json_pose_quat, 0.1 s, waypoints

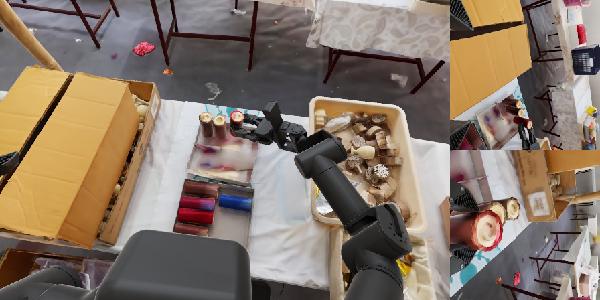R 610 8 122, 34 83 -44, 93 -38 0, 43. L 266 435 446, 75 -32 -58, -39 -92 1, 108. Camera 99 -52 923, 44 9 -89, 20 -98 0
{"right": {"position": [0.610, 0.008, 0.122], "rotation": [0.296, -0.704, -0.473, -0.440], "gripper": 0.043}, "left": {"position": [0.266, 0.435, 0.446], "rotation": [0.093, 0.873, -0.173, 0.447], "gripper": 0.108}}

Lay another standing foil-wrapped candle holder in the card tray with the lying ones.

{"right": {"position": [0.596, 0.005, 0.137], "rotation": [0.295, -0.704, -0.473, -0.440], "gripper": 0.026}}
